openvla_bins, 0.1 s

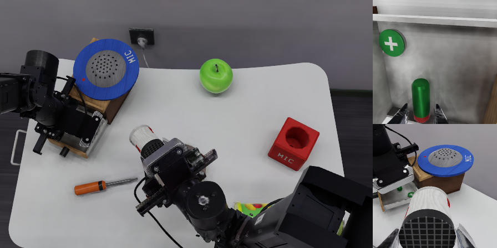R -56 57 768, -57 -60 56, 79 -58 19, 48. L -269 -4 925, 7 22 97, -39 90 -17, 21. Camera 865, 2 -43 -90

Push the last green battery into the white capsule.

128 128 128 128 128 128 109 128 128 128 128 128 128 59
